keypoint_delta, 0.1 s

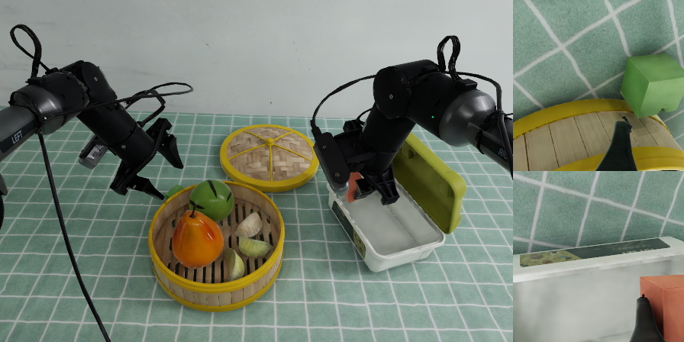R 175 424 443, -3 96 26, -29 -26 92, 35. L -150 454 479, 39 90 16, 41 -33 85, 60. Camera 530, 2 67 74, 100 -2 0

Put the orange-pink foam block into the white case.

R509502502509499505511503494 L500500500502498504498501496
